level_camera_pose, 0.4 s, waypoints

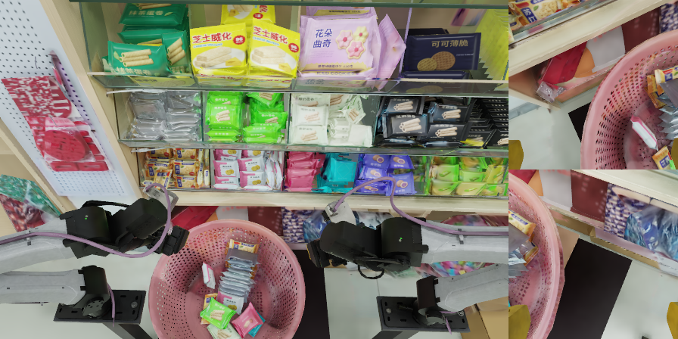R 183 801 378, -27 79 54, 92 4 40, 80. L -211 799 417, 28 77 57, 89 1 -45, 88. Camera 954, 0 81 59, 100 0 0
R546700345473579554592504540080 L447700354528577557589501455088

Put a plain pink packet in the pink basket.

R548700352475577559592499540080 L447700354528577557589501455087
